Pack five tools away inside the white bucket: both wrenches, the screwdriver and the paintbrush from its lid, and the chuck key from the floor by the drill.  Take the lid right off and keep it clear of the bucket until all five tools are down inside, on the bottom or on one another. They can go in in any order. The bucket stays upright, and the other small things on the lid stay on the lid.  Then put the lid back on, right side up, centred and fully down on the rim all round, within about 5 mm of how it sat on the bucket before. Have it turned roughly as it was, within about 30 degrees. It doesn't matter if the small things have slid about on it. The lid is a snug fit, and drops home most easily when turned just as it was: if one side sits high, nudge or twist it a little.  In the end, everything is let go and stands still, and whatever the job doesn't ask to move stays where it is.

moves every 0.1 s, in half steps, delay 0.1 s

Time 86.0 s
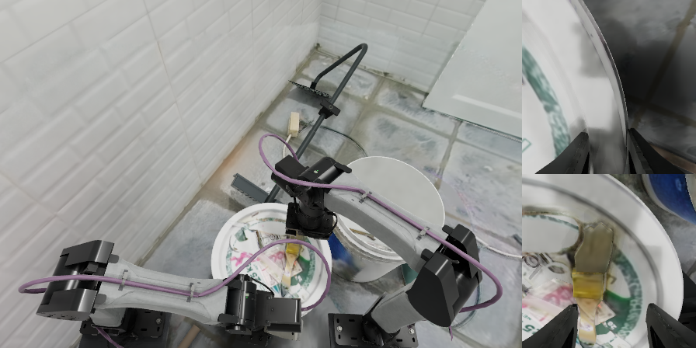C557 R529682323504600497599495484045 L502700279520598508481512403023

R478504499504514499500
R478504499504512499500
R476502499504512499500
R476502499504512499500
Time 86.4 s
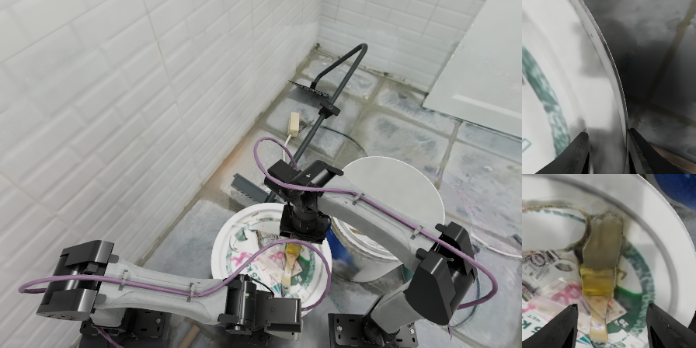C557 R526683321504600496598495479045 L502700279520598508481512403023

R482500503504510499500
R487496506506506501500
R489494508506504501500
R491494507506502501500
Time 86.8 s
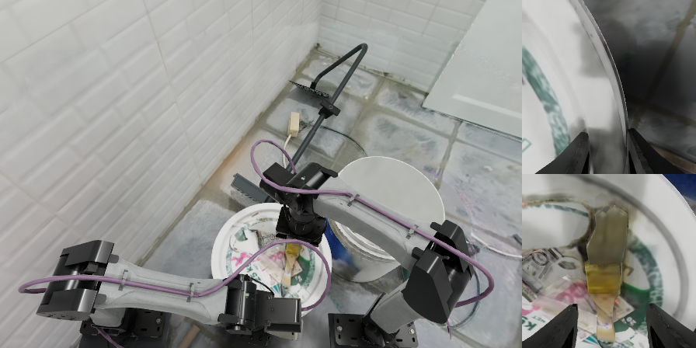C557 R524684321505600496597494475045 L502700279520598508481512403023

R491494507
R491494507
R493494507
R495496507
